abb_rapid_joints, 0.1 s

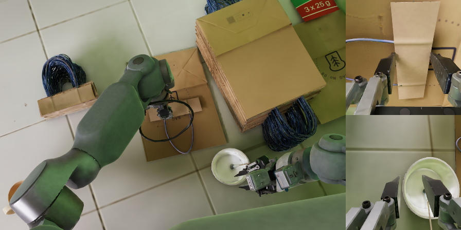R joints -58 29 -31 103 -9 -2 -31, 199 -144 101, 3 54 -84, 96 21 17, 29. L joints 31 -81 25 -54 -149 -33 -59, 446 10 25, -1 -17 -99, 100 6 -2, 43. Camera 109 51 1201, 26 -4 -96, -16 -99 0
T_ROB_R: MoveAbsJ [-58.5,28.7,-31.0,102.6,-9.1,-1.6,-31.2], vmax, fine, tool0;
T_ROB_R: g_MoveTo 28.9;
T_ROB_L: MoveAbsJ [30.6,-80.7,25.2,-54.2,-149.3,-33.0,-58.8], vmax, fine, tool0;
T_ROB_L: g_MoveTo 43.3;

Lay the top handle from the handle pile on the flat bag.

T_ROB_R: MoveAbsJ [-60.3,27.0,-28.0,106.0,-8.6,-2.8,-32.7], vmax, fine, tool0;
T_ROB_R: g_MoveTo 30.4;
T_ROB_L: MoveAbsJ [31.3,-81.4,23.2,-53.3,-148.0,-32.5,-59.5], vmax, fine, tool0;
T_ROB_L: g_MoveTo 32.4;
